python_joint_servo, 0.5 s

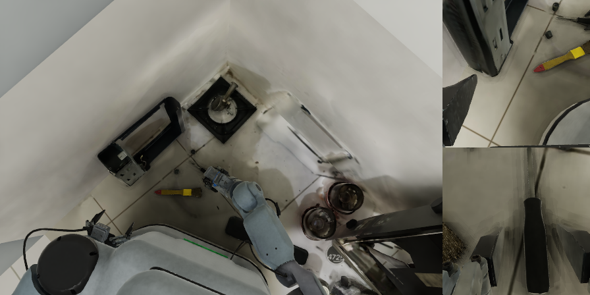R joints -57 74 -24 74 -12 -23 -31, 280 103 13, 11 56 -82, 98 -20 0, 49. L joints 163 -71 -39 -125 -19 -19 -4, 34 297 266, 70 0 -71, 0 -100 0, 101. Camera 202 10 1358, 15 6 -99, 37 -93 0
right.servo_j([-0.994, 1.300, -0.411, 1.300, -0.214, -0.398, -0.542])
right.gripper.move(0.049)
left.servo_j([2.837, -1.243, -0.680, -2.188, -0.332, -0.335, -0.075])
left.gripper.move(0.101)

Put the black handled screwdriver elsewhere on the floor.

right.servo_j([-0.989, 1.306, -0.412, 1.278, -0.213, -0.382, -0.538])
